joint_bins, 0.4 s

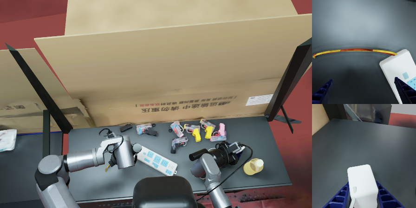R joints -9 -17 16 -85 48 79 7, 358 -455 38, 36 -83 -42, -92 -40 0, 34. L joints -66 49 -69 -114 57 90 -23, 345 142 117, 21 14 -97, 53 -85 0, 88. Camera 55 -11 1365, 41 -2 -91, -6 -100 -1

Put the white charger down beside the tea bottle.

127 128 128 128 128 128 128 154 128 128 128 128 128 128 128 218
